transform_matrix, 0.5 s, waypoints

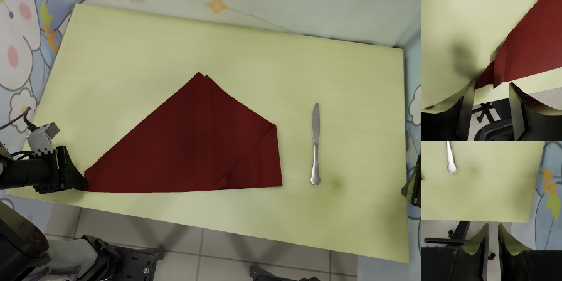R 246 -354 220, 40 2 -92, 5 -100 0, 11. L 168 353 28, 35 -34 -87, 21 -88 43, 44. Camera 88 -3 802, 30 6 -95, 18 -98 0
right matrix: 0.916 0.049 0.398 0.246 0.046 -0.999 0.019 -0.354 0.398 0.001 -0.917 0.220; gripper: 0.011
left matrix: 0.914 0.208 0.347 0.168 0.331 -0.879 -0.344 0.353 0.234 0.429 -0.872 0.028; gripper: 0.044

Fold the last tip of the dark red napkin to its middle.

right matrix: 0.916 0.050 0.398 0.246 0.046 -0.999 0.019 -0.354 0.399 0.001 -0.917 0.220
left matrix: 0.915 0.209 0.344 0.165 0.337 -0.864 -0.374 0.343 0.219 0.458 -0.861 0.038
